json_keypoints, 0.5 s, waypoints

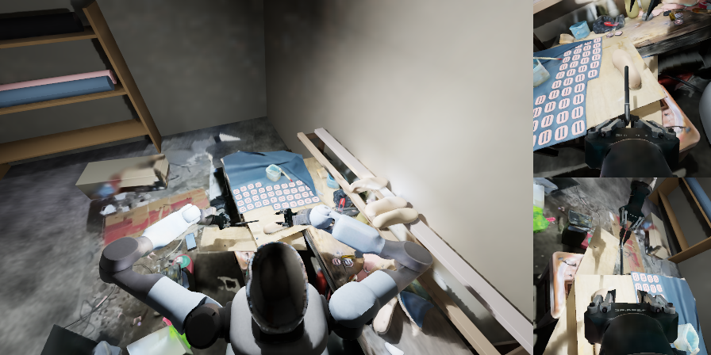R 484 -35 216, 43 62 -65, 80 8 60, 41. L 519 185 124, 21 -65 -73, -97 -6 -22, 10. Camera -120 16 1200, 68 -2 -74, -5 -100 -3
{"right": {"points": [433.0, -110.1, 294.5, 460.1, -37.7, 197.9, 508.3, -32.7, 234.1]}, "left": {"points": [493.7, 263.0, 212.3, 504.1, 184.3, 121.1, 533.3, 186.3, 127.7]}}

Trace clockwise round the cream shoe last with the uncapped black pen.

{"right": {"points": [431.7, -110.9, 297.4, 458.5, -38.4, 200.6, 507.4, -33.3, 237.5]}, "left": {"points": [500.3, 405.2, 94.9, 508.5, 337.8, -4.6, 527.7, 343.1, -4.6]}}
